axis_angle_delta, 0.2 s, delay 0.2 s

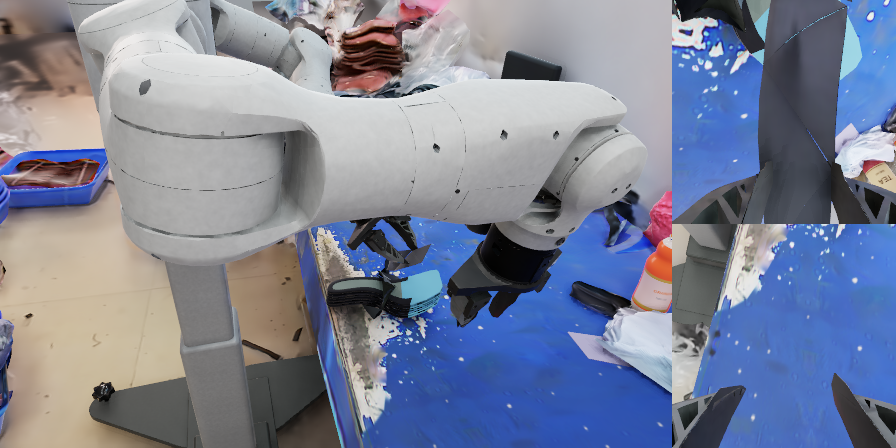R 350 -375 265, -5 22 -97, 98 22 0, 55. L 365 -108 163, 58 -37 -73, 78 51 36, 33. Camera 75 -765 683, 19 82 -54, 97 -23 0

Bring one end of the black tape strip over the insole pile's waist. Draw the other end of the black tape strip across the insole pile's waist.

right position: 0.0 0.0 0.1; rotation: -0.69 -0.61 0.39 0.1; gripper: 5.6
left position: -3.2 -3.1 -4.6; rotation: 0.85 0.00 -0.53 22.0; gripper: 0.0
